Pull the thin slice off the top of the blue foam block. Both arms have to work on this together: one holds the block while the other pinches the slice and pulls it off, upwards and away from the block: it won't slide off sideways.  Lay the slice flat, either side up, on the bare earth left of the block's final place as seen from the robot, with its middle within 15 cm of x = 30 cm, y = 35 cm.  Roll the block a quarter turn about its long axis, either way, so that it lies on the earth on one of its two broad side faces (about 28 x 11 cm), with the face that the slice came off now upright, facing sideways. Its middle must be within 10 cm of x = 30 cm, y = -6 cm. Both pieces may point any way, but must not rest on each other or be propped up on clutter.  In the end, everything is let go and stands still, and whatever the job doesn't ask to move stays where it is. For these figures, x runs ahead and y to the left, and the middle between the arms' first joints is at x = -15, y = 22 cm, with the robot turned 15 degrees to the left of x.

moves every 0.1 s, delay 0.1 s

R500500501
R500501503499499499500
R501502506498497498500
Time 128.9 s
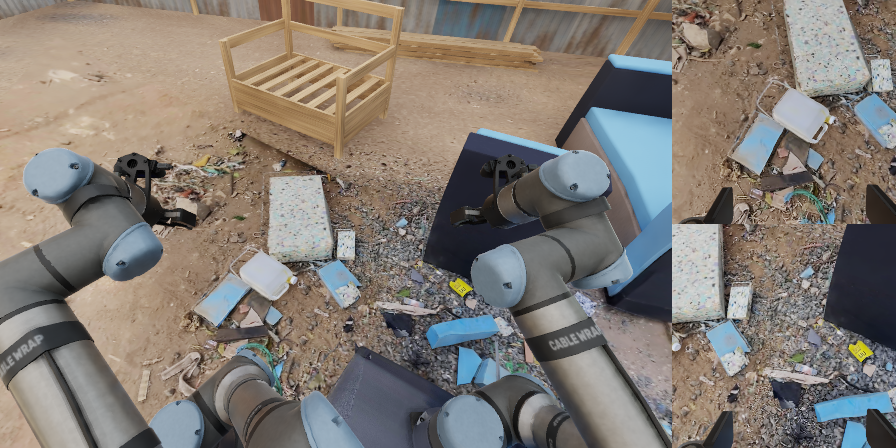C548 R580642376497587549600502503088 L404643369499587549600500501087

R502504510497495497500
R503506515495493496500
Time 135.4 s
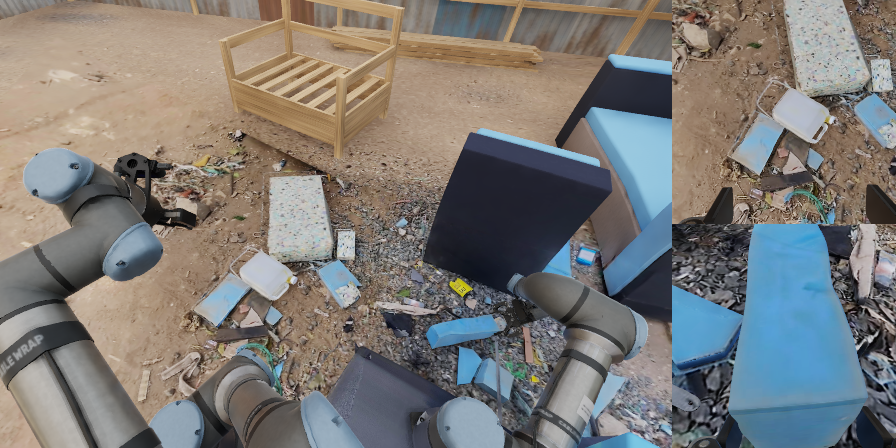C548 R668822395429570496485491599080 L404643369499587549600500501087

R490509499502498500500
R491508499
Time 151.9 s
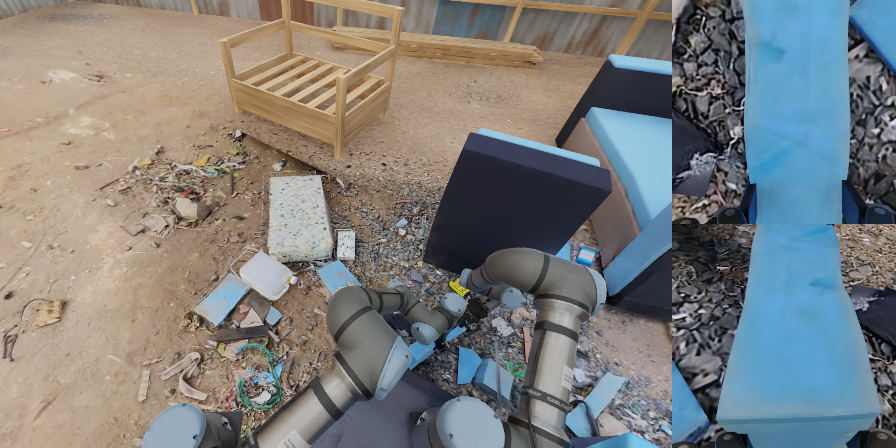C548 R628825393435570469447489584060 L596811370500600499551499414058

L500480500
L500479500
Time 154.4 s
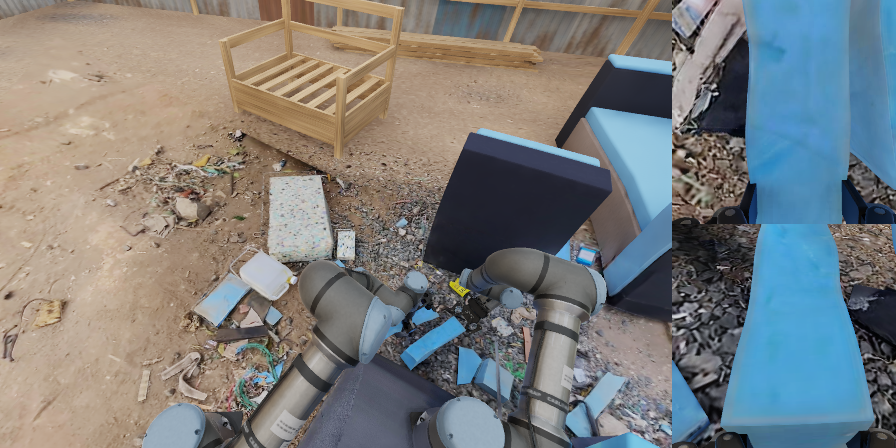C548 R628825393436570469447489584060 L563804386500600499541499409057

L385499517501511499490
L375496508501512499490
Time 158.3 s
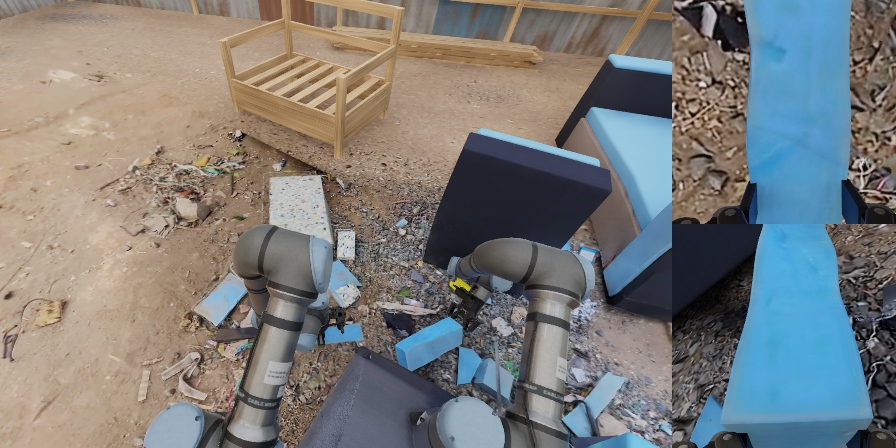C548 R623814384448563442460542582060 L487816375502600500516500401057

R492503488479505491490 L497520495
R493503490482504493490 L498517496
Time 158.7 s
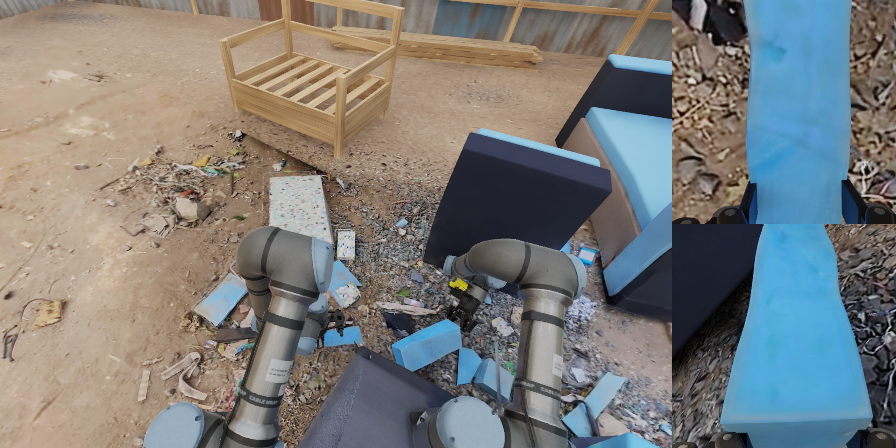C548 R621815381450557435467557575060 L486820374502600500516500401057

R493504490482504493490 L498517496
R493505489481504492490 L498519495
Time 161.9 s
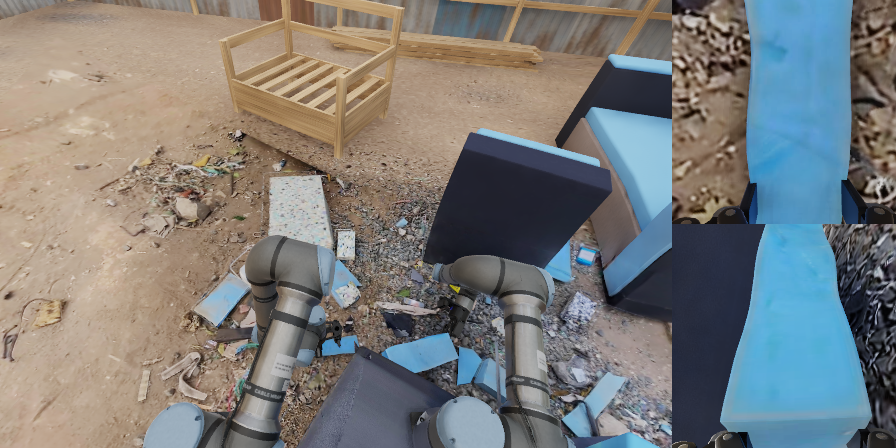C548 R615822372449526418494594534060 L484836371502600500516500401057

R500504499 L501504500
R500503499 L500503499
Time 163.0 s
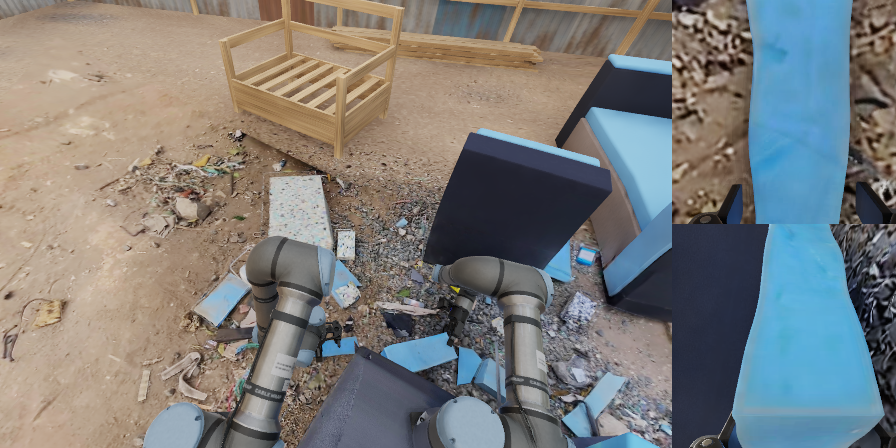C548 R615823371449526418494594533082 L484837371502600500516500401078

hold
hold
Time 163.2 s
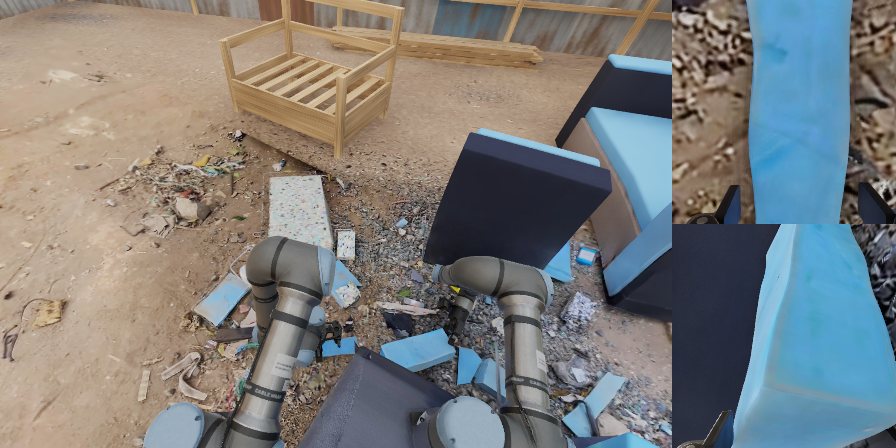C548 R615823371449526418494594533088 L484837371502600500516500401079

hold
hold
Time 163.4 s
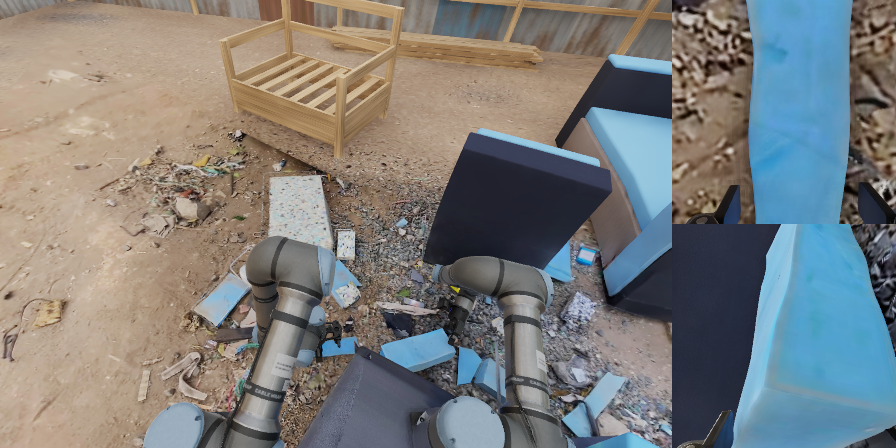C548 R615823371449526418494594533088 L484837371502600500516500401079

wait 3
R503498505 L500498500
R506496510 L500497500
R510495515 L500495500
R510494515 L500495500
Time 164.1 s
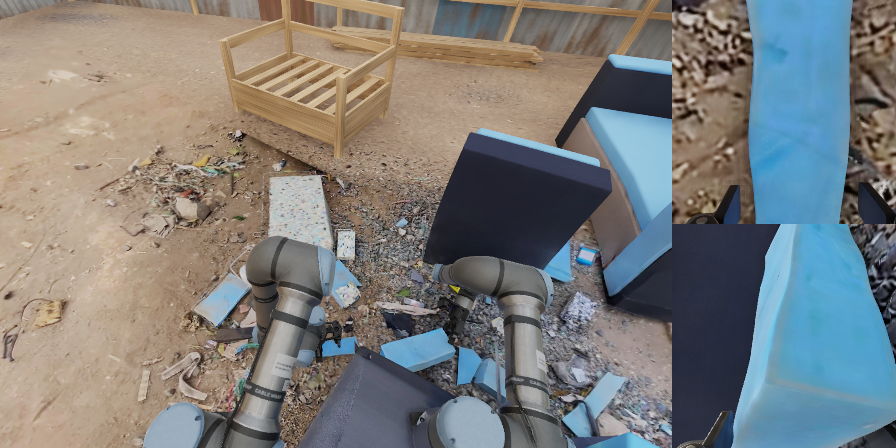C548 R615823372449526418494594534088 L484837371502600500516500401079

R511492515 L500491500
R511489515 L500488500
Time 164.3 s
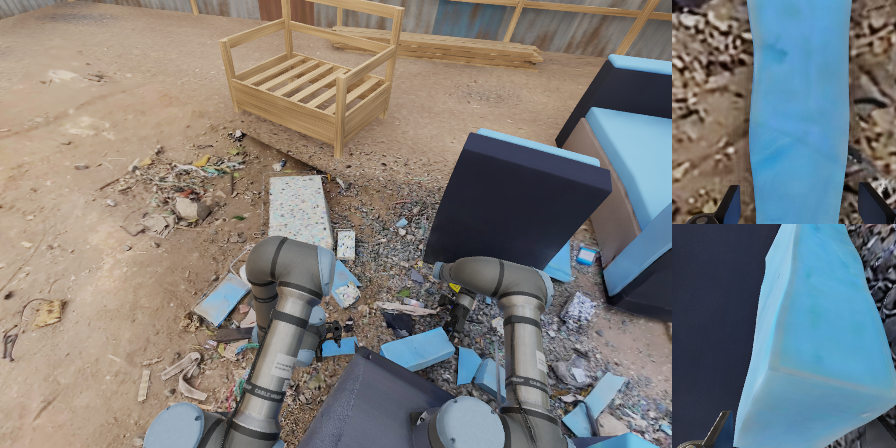C548 R616823374449526418494594534088 L484836371502600500516500401079

R511487515 L500485500
R511487514 L500485500
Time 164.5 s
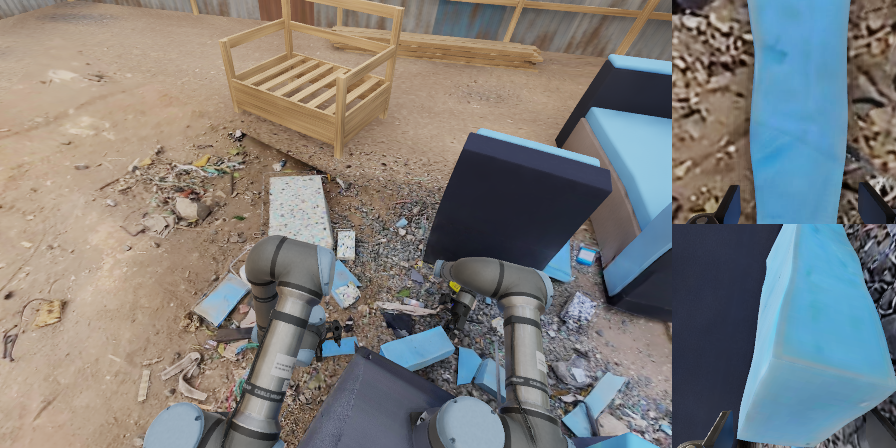C548 R617822376449526418494594534088 L484835371502600500516500401079

R510485513 L500482500
R509483512 L500480500
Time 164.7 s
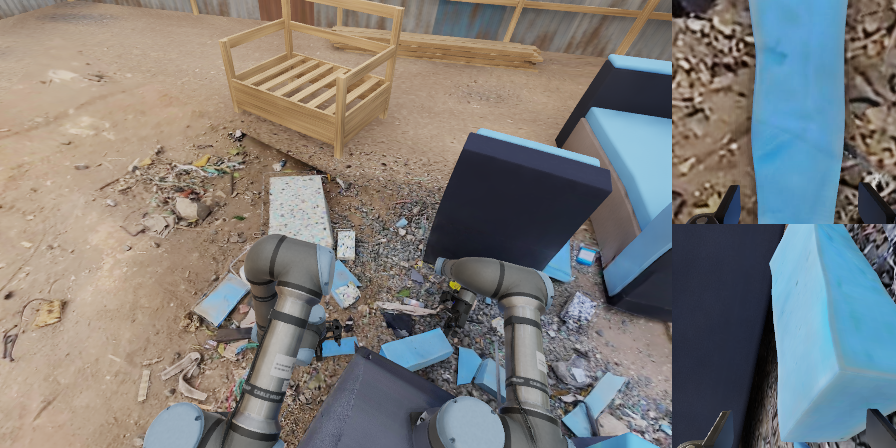C548 R619820378449526418494594534088 L484833371502600500516500401079

R508482511 L500478500
R508481510 L500478500
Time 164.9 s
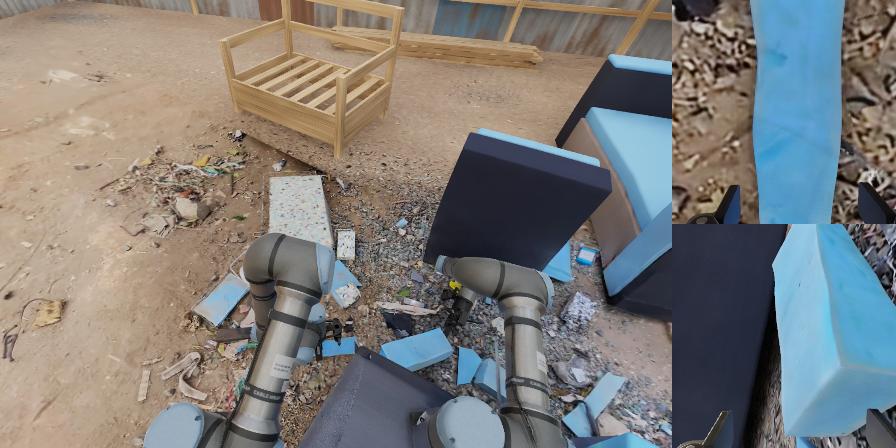C548 R620818379449526418494594533088 L484831371502600500516500401079

R507479510 L500477500
R507478510 L500476500
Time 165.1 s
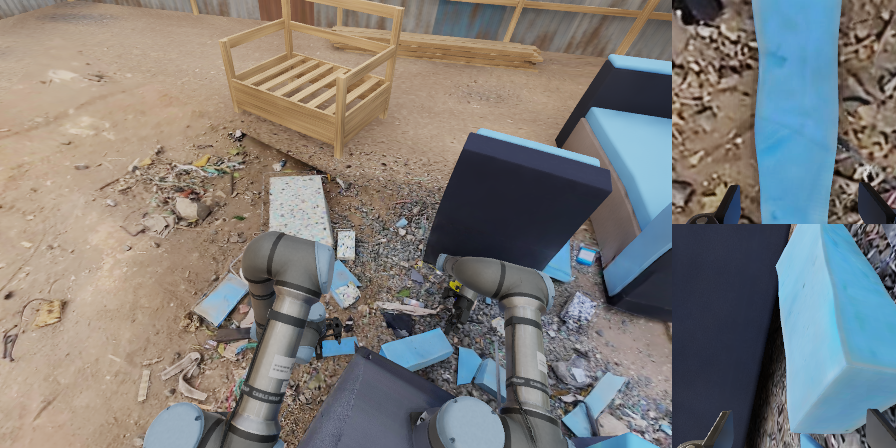C548 R620817380449526418494594533088 L484829371502600500516500401079

R507477509 L500475500
R506478509 L500476500
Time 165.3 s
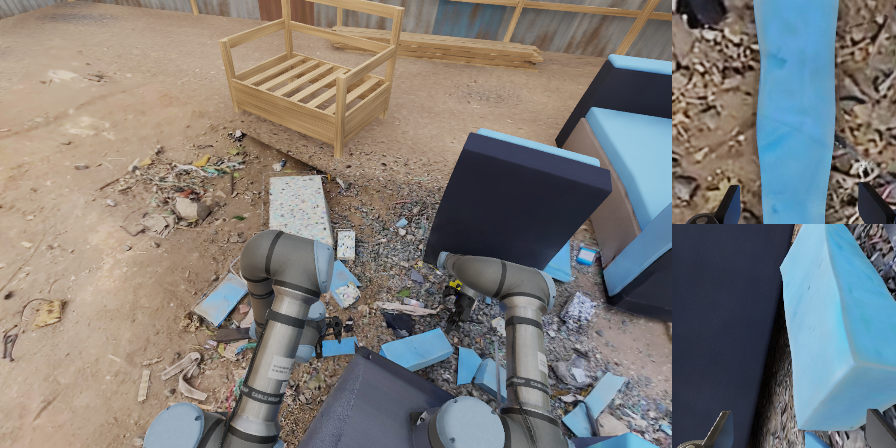C548 R621814382449526418494594533088 L484826371502600500516500401079

R505482507 L500481500
R504487505 L500487500
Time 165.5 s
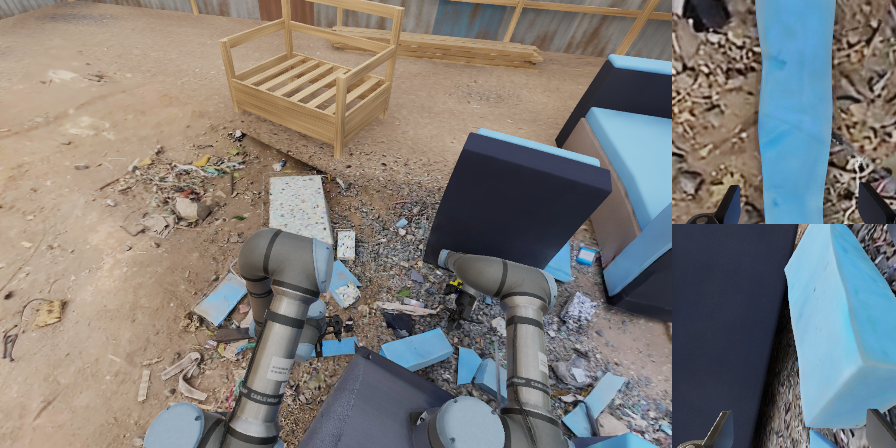C548 R622812383449526418494594533088 L484823371502600500516500401079

R503491503 L500492500
R502494502 L500496500
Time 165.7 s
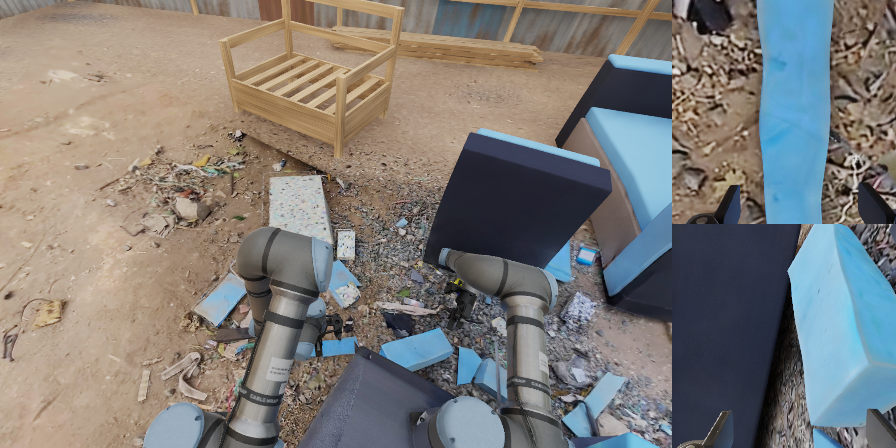C548 R622811383449526418494594533088 L484822371502600500516500401079

R501496501 L500498500
L500499499
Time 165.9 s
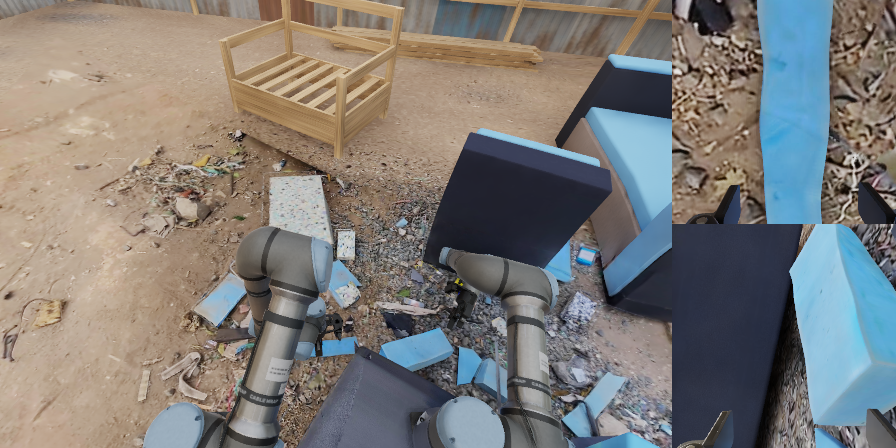C548 R622810383449526418494594533088 L484821371502600500516500401079

hold
hold
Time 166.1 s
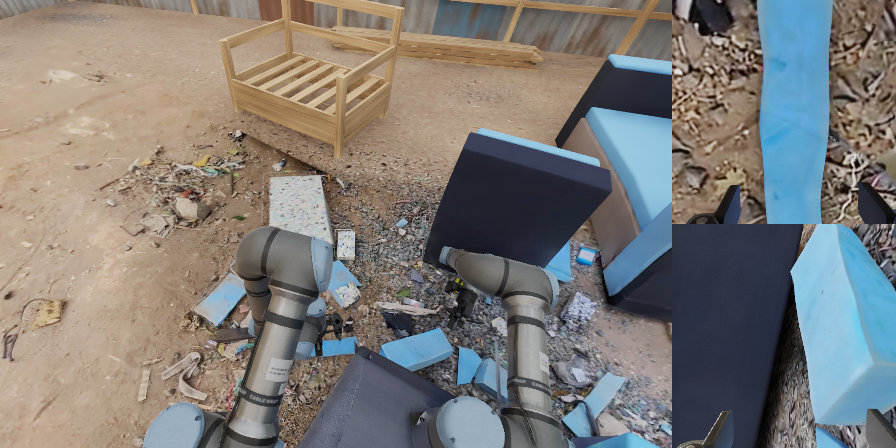C548 R622809384449526418494594534088 L484821371502600500516500401079

R499502499
R499502499
R499502499
R500502499
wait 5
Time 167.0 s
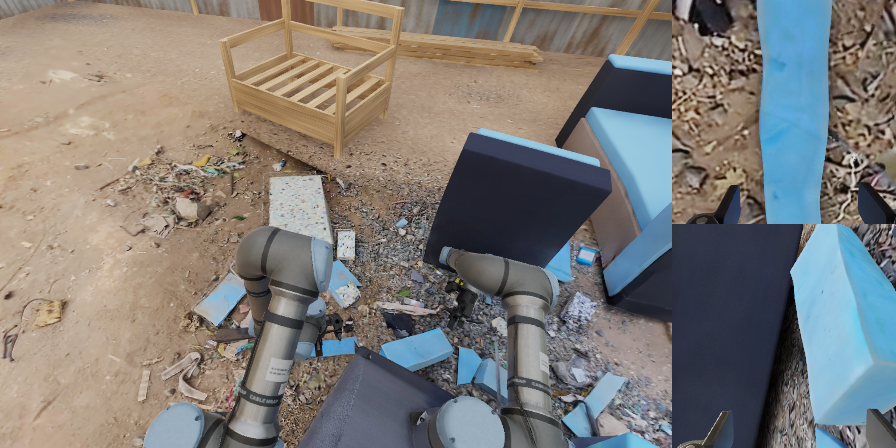C548 R622809384449526418494594534088 L485821371502600500516500401079

hold
hold
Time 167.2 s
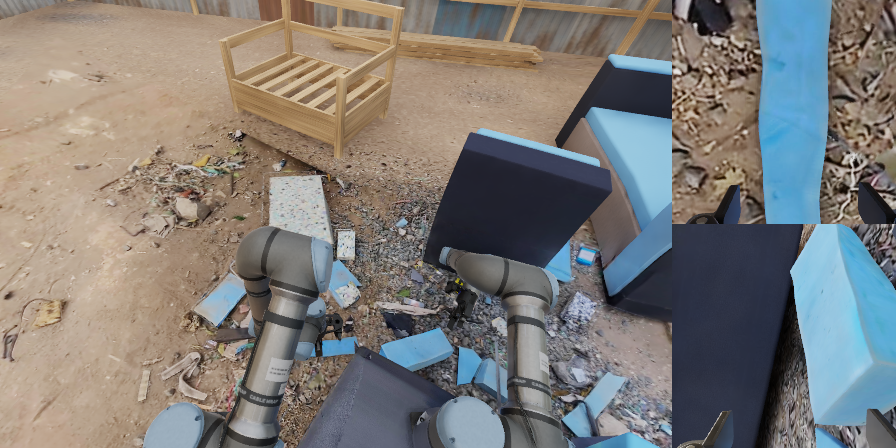C548 R622810383449526418494594533088 L484821371502600500516500401079

hold
hold
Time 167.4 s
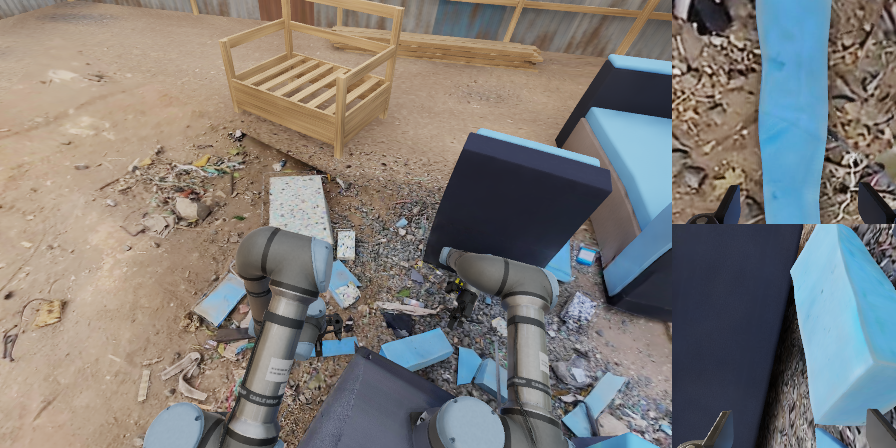C548 R622810383449526418494594533088 L484821371502600500516500401079

hold
hold
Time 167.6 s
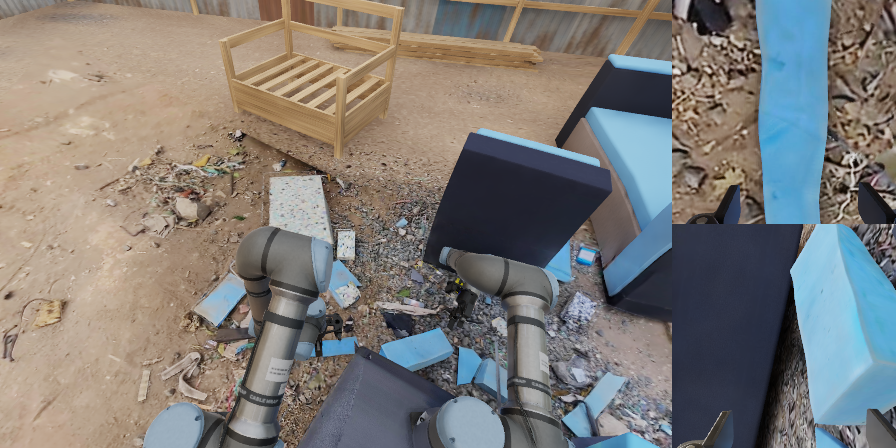C548 R622810383449526418494594533088 L484821371502600500516500401079

hold
hold
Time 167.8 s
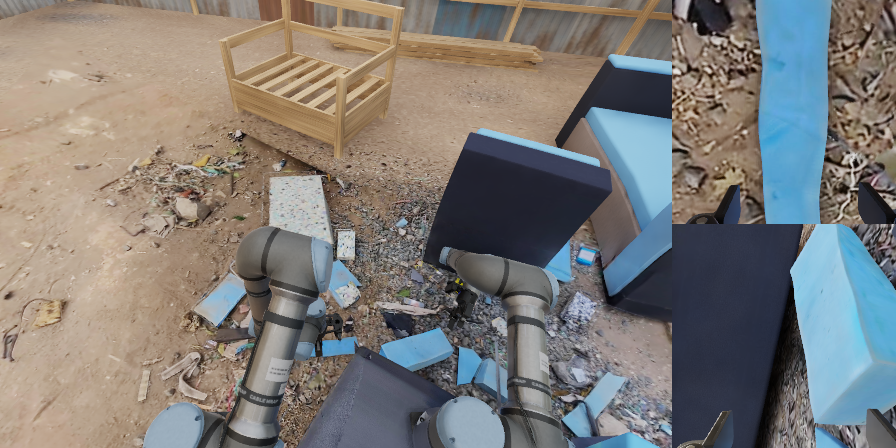C548 R622810383449526418494594533088 L484821371502600500516500401079

hold
hold
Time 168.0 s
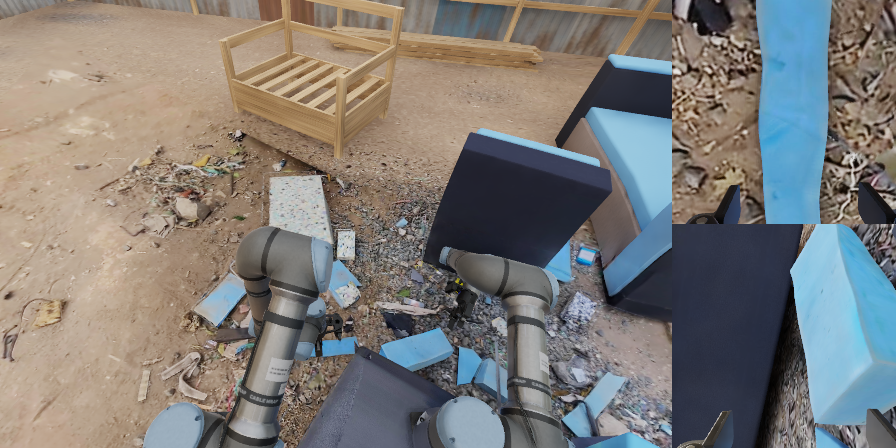C548 R622809383449526418494594533088 L484821371502600500516500401079

hold
hold
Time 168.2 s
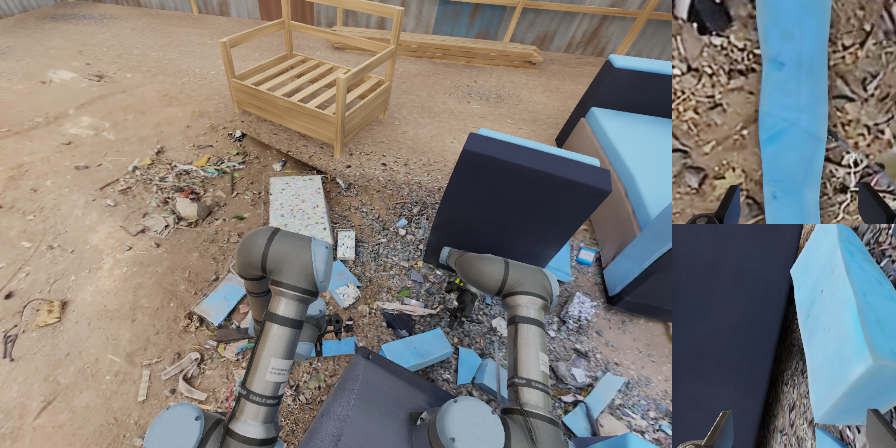C548 R622809383449526418494594533088 L484821371502600500516500401079

done
